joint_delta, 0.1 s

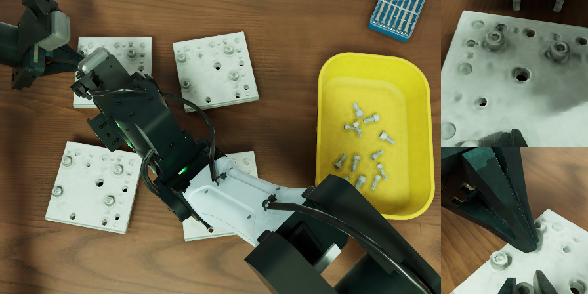R joints 46 130 74 34 3 0, 437 163 77, 67 62 -42, 68 -73 1, 9. L joints 9 150 125 -74 54 98, 483 206 48, 6 -80 -60, -99 -11 5, 0. Camera 142 4 712, 30 -2 -95, 0 -100 2

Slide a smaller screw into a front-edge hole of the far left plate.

R502498497507481501494 L500512495501479502500
